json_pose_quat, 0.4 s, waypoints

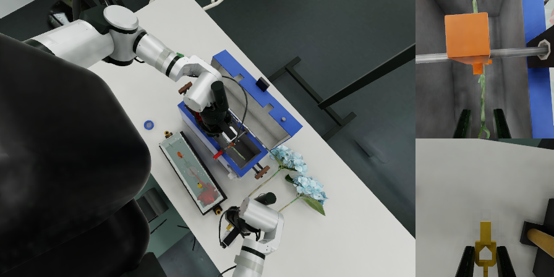R 199 -317 52, -33 -7 -94, -20 98 0, 24. L 353 8 160, 4 -37 -93, -100 -5 -3, 23. Camera 202 -124 894, 12 18 -98, 82 -58 0
{"right": {"position": [0.199, -0.317, 0.052], "rotation": [0.173, 0.099, -0.980, 0.019], "gripper": 0.024}, "left": {"position": [0.353, 0.008, 0.160], "rotation": [0.121, 0.708, -0.680, 0.145], "gripper": 0.023}}

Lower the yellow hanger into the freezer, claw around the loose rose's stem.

{"right": {"rotation": [0.172, 0.099, -0.980, 0.019], "gripper": 0.000}, "left": {"position": [0.355, 0.007, 0.185], "rotation": [0.121, 0.708, -0.680, 0.147], "gripper": 0.024}}
